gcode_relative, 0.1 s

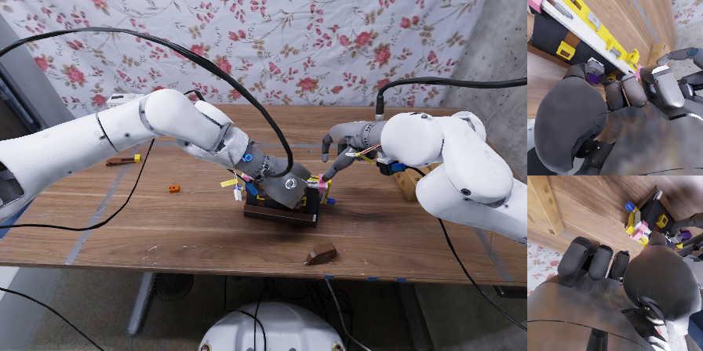R 480 -121 173, 2 17 -98, -99 17 1, 51, tips -46 -130 238, -44 -194 239, -13 -138 139, 5 -143 129, 24 -149 124. L 454 -12 104, 61 2 -79, -8 -99 -9, 28, tips -56 149 224, -55 186 225, -25 148 130, -6 153 123, 13 163 111. Camera 39 18 617, 69 2 -73, 1 -100 -1

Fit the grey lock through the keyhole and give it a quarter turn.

T1 G91 G1 X0.0 Y0.0 Z0.0 A0.0 B0.0 C0.0 S54.2
T2 G91 G1 X0.6 Y0.5 Z-0.6 A0.0 B0.0 C0.0 S0.0
